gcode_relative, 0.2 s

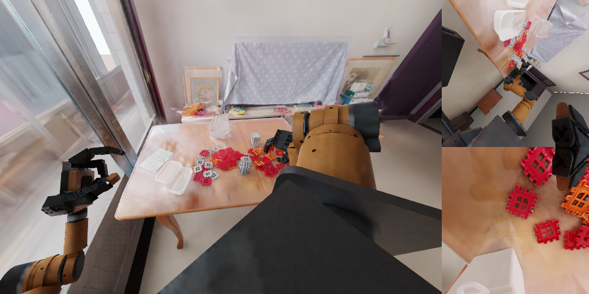R 387 -714 33, 10 -9 -99, -96 26 -12, 69, tips -95 -71 151, -118 -143 155, -93 -161 152, -38 -91 42, -19 -109 35. L 523 40 328, -39 -92 2, 92 -39 10, 69, tips -93 70 152, -117 143 154, -92 160 151, -37 91 42, -18 109 35. Base. Head -38 42. Camera 79 -39 685, 59 -46 -66, -61 -79 0

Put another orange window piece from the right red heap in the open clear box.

T1 G91 G1 X2.6 Y1.5 Z-0.9 A0.1 B-0.1 C0.1 S68.2
T2 G91 G1 X0.0 Y0.0 Z0.0 A0.0 B0.0 C0.0 S68.0
M100 (base) 0.0 0.0 0.1
